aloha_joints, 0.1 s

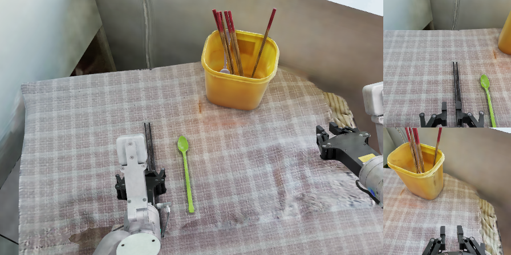R joints -1 66 -26 -129 79 22 -39, 437 -239 159, 81 15 -57, 15 -99 -4, 19. L joints 1 17 34 -119 -46 43 57, 435 108 84, 80 1 -60, 1 -100 0, 14. Camera 140 52 853, 44 -6 -90, -14 -99 0
[0.023, 0.291, 0.591, -2.072, -0.811, 0.750, 0.998, 0.21, -0.018, 1.154, -0.451, -2.247, 1.372, 0.384, -0.686, 0.27]

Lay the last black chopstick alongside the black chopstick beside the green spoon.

[0.105, 0.379, 0.533, -2.198, -0.831, 0.751, 0.983, 0.23, -0.018, 1.154, -0.451, -2.247, 1.372, 0.384, -0.686, 0.28]
